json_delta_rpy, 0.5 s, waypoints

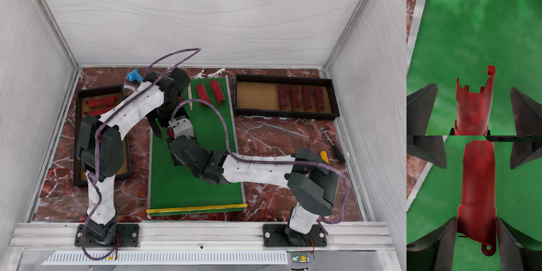R 261 73 125, 77 41 -49, 47 -88 1, 40. L 334 109 116, 17 10 -98, 47 -88 0, 74. Camera -182 6 952, 51 -1 -86, 0 -100 1

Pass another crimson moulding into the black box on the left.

{"right": {"position": {"x": -0.4, "y": -1.2, "z": 1.9}, "rotation": {"roll": 0.4, "pitch": 0.3, "yaw": 0.2}, "grip": 0.18}, "left": {"position": {"x": 5.8, "y": 0.6, "z": 2.2}, "rotation": {"roll": -0.3, "pitch": -0.5, "yaw": 1.0}}}
